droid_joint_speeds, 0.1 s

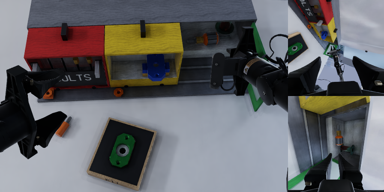R joints 13 102 -58 -9 -1 -74, 467 -200 119, 78 15 -61, 61 1 79, 16. L joints 5 45 -44 -60 52 -34, 235 161 309, 71 -58 -39, 40 -12 91, 81. Camera -9 17 755, 48 0 -88, 1 -100 0

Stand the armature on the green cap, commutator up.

[0.06, 0.27, -0.01, 1.04, -0.57, -1.03, 0.84, 0.00, 0.00, 0.00, 0.00, 0.00, 0.00, 0.18]
